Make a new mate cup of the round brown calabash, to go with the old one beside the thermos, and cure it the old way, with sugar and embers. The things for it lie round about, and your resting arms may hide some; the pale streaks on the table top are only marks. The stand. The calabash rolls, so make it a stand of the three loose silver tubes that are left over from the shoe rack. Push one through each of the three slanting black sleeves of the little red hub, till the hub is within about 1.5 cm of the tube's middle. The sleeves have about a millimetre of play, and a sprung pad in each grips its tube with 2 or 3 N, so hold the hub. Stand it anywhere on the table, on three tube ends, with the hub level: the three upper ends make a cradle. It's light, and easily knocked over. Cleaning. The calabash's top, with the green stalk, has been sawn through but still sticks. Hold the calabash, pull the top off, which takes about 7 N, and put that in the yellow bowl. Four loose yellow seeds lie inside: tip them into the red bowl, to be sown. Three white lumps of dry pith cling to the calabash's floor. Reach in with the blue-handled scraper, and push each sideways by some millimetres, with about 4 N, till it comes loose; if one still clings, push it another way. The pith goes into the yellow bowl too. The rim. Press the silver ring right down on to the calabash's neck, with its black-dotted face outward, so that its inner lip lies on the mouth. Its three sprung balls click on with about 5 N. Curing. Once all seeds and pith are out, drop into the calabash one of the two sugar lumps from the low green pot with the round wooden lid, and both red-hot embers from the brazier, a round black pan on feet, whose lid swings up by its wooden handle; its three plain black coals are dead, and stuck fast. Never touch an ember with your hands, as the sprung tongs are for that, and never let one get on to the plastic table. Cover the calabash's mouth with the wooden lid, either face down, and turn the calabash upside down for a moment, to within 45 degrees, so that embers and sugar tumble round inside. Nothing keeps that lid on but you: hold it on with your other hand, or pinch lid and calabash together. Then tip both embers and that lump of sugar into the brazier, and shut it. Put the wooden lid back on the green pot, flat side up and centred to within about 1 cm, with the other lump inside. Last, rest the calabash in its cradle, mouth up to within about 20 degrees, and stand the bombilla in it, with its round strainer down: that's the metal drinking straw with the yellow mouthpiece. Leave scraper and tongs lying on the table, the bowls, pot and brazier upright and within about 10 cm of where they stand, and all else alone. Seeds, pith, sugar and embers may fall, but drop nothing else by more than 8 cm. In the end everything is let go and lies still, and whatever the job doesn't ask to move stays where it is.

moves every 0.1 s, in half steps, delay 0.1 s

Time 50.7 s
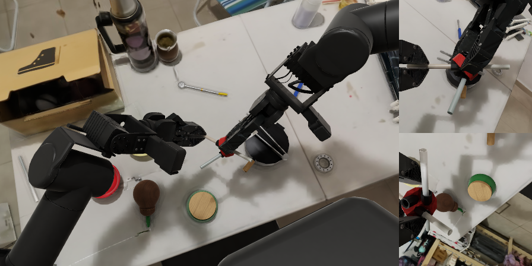C571 R514658297441570460466433434048e607555305 L502661305568571521468553421007e421632217

L511496491
L506498493
L505500497
hold
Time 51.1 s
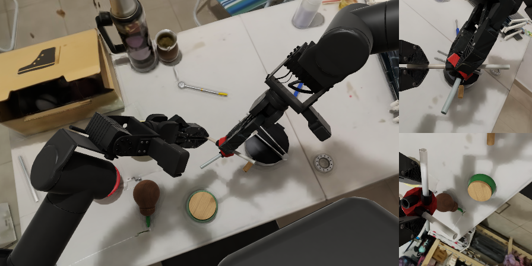C571 R514658296441570460466433434048e607555305 L503660304568571520468553422007e421632217

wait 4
L502500499500500500524
L502500499500500500524
L501500498500500500520
L499498502500500500507
hold
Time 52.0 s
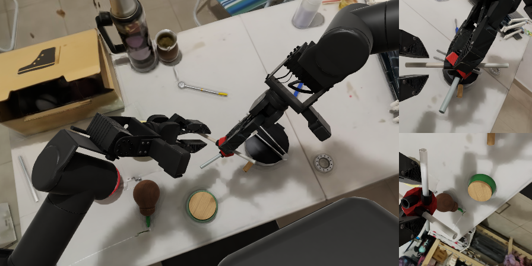C571 R514658297441570460466434434048e607555305 L504661304568571520468553421029e421632217

hold
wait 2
L479496506
L464492510
L459494513
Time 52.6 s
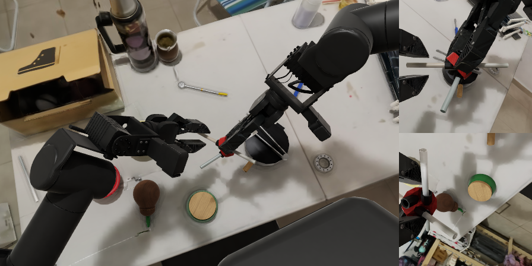C571 R514658297441570460466434434048e607555305 L501660304568570519468553421029e420632217

L474496509
L479496506
L479496506
L477496508
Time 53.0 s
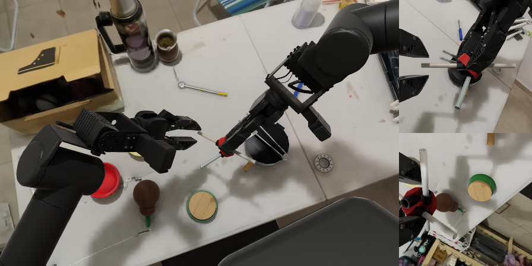C571 R514658297441570460466434434048e607555305 L497659306568570520468553421029e419630217

L480496505
L482496505
L482498505
L482496505
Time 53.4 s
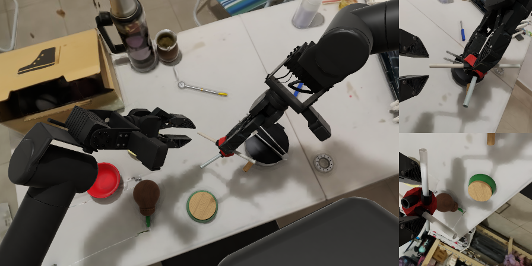C571 R514658297441570460466434434048e607555305 L494659307568570520468553421029e418629217

L486498504
L493498502
L496500501
hold
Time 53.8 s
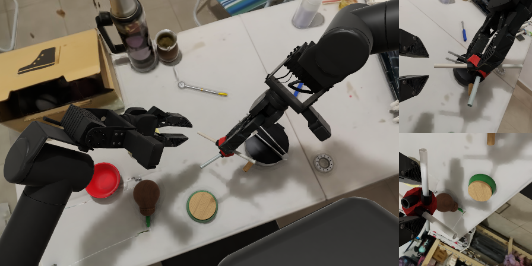C571 R514658297441570460466434434048e607555305 L492659307568571520468553421029e418629216

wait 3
L494500500498498499500e499498498
L485504502495492494500e497498489
L468514503489482488500e495498476
L449526504484474485500e492498462
L429536502478466481500e489494453
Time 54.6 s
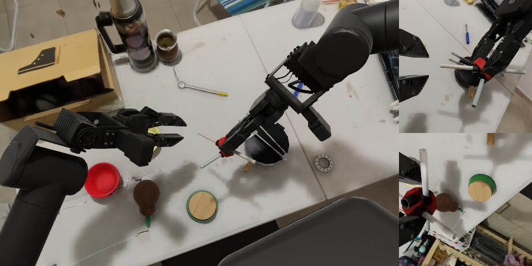C571 R514658297441570460466434434048e607555305 L487660308571567523480550415029e416628212

L408542500473456480500e486490442
L384552498471448479500e484484435
L361560491469442478500e483478428
L337570480466436480500e482468426
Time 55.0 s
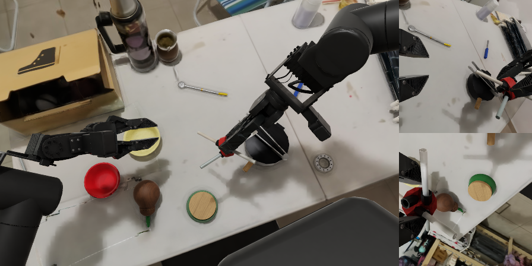C571 R514658297441570460466434434048e607555305 L464669309571560536520532407029e413624200

L318574468465430484500e479458427
L297576453464426487500e481448430
L283572437463424491500e481440438
L273566419463422498500e478430446
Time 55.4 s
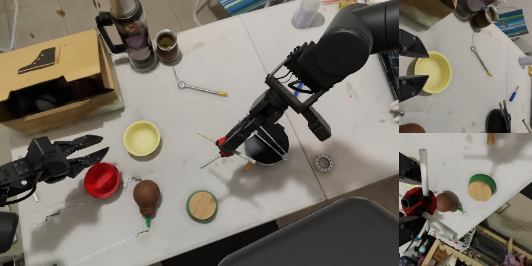C571 R514658297441570460466434434048e607555305 L424682302554564555568506427029e409614187

L270554404466424503500e479422458
L273540394465426506500e479418473
L286524392466430509500e478418489
L305506397468436511500e479420506
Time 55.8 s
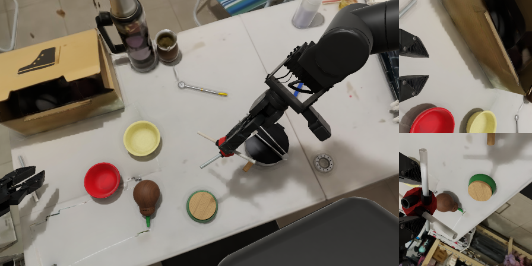C571 R514658297441570460466434434048e607555305 L383689285524577560594496467029e405601181

L328496404469440512500e481424524
L352486422471444512500e481430536
L387488438470452510500e484440554
L419492458473458507500e485450564
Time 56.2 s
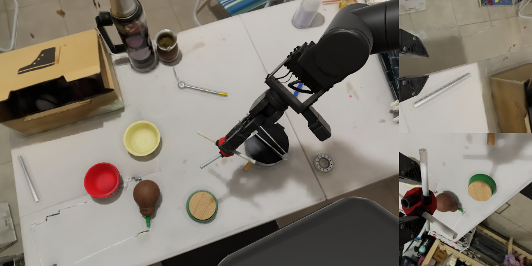C571 R514658297441570460466434434048e607555305 L346686268491589544599502515029e401585188

L446496478476464505500e489464572
L478508491475468501500e494480577
L508520507476474495500e497494580
L533534516479480492500e502506580
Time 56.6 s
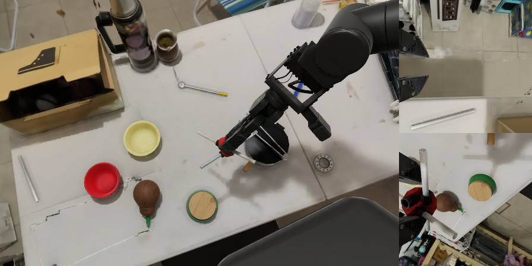C571 R514658297441570460466434434048e607555305 L340686266482594528593507536029e399579200

L553546518480482490500e505516574
L568552518479486488500e508524571
L580554519481490486500e510528565
L585554516484490485500e513532556
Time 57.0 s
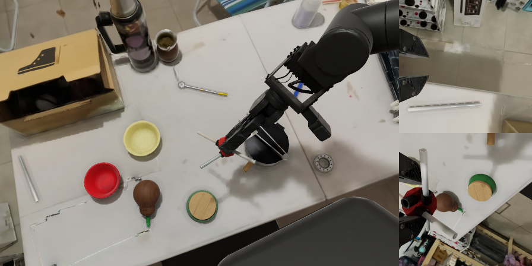C571 R514658297441570460466434434048e607555305 L353695272488599511588505547029e401582216

L581552509484492485500e513532548
L575546507487496486500e514530539
L566538503489496488500e511526528
L549526497490498491500e509520519
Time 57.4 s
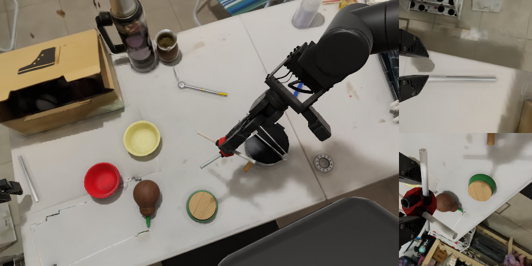C571 R514658297441570460466434434048e607555305 L368703274498600502586501551029e403587224

L529516500495500494500e505512512
L511508497e501506504
L502504494
L502504494
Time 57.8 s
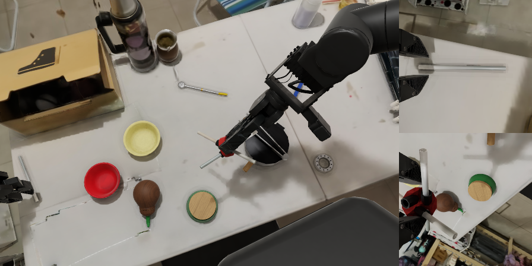C571 R514658297441570460466434434048e607555305 L372705274500600501586500551029e404590227

L501504496
L501504496
L500504494
L501504496
L501504496
L501502496
L501502496
L501502496
L501502496
L501502496
L501502496
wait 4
L501526498
L502552499498498499500
L503552497
L502540499
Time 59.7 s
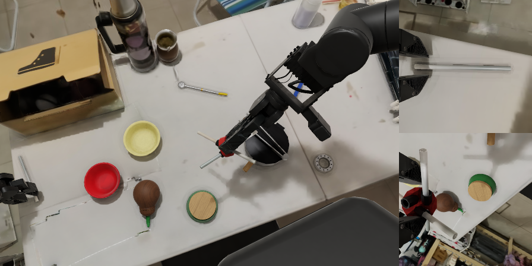C571 R514658297441570460466434434048e607555305 L372713274500600499585500552029e405593229

L498526499
L500518500
L498508501500500500471
L498504501500500500471
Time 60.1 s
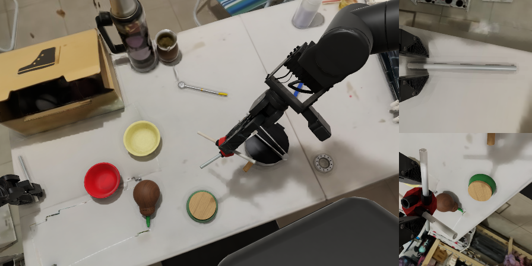C571 R514658297441570460466434434048e607555305 L372716273500600499585500552025e406596231

L503504503502500499480
L509506505501502498494
L509506505501502498494
L510506503501502498494
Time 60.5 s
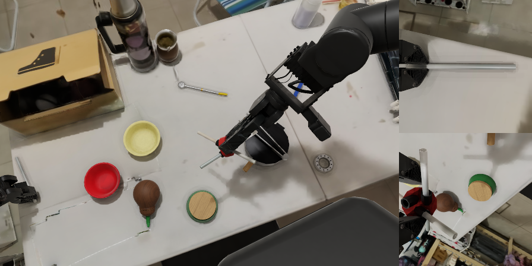C571 R514658297441570460466434434048e607555305 L371715273500600499585501553008e406595231

L510460503
L509416505
L499430512
L499470516
